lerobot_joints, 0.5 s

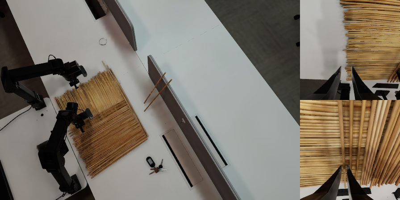R joints 59 122 94 -63 3 58, 206 37 35, -1 -4 -100, 4 -100 4, 13. L joints -3 95 75 -68 -1 -5, 300 291 102, -2 1 -100, 4 -100 -1, 26. Camera 542 -332 1303, 11 22 -97, 87 -49 -1
{"right_j1.pos": 58.9, "right_j2.pos": 121.6, "right_j3.pos": 94.0, "right_j4.pos": -62.7, "right_j5.pos": 2.8, "right_j6.pos": 57.5, "right_grip.pos": 15, "left_j1.pos": -2.8, "left_j2.pos": 95.2, "left_j3.pos": 75.3, "left_j4.pos": -68.1, "left_j5.pos": -1.0, "left_j6.pos": -4.8, "left_grip.pos": 29}

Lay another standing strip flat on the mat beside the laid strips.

{"right_j1.pos": 54.6, "right_j2.pos": 116.2, "right_j3.pos": 95.4, "right_j4.pos": -63.1, "right_j5.pos": 10.3, "right_j6.pos": 53.1, "right_grip.pos": 30, "left_j1.pos": -2.8, "left_j2.pos": 95.2, "left_j3.pos": 75.3, "left_j4.pos": -68.1, "left_j5.pos": -1.0, "left_j6.pos": -4.8, "left_grip.pos": 29}
